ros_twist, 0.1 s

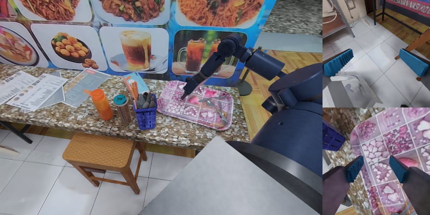R 469 -532 104, 33 22 -92, 14 -97 -19, 51. L 580 421 -158, 75 1 -66, -1 -100 -3, 91. Base. Head -42 50. Camera 133 -55 682, 48 -43 -76, -67 -74 -1

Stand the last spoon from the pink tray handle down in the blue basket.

right_twist: {linear: {x: -0.252, y: -0.386, z: -0.220}, angular: {x: -0.48, y: 1.16, z: -1.11}}
right_gripper: {position: 0.051}
left_twist: {linear: {x: 0.000, y: 0.000, z: 0.000}, angular: {x: 0.00, y: 0.00, z: 0.00}}
left_gripper: {position: 0.091}
cmd_vel: {linear: {x: 0.000, y: 0.000}, angular: {z: 0.00}}
head: {pan: 0.00, tilt: 0.00}
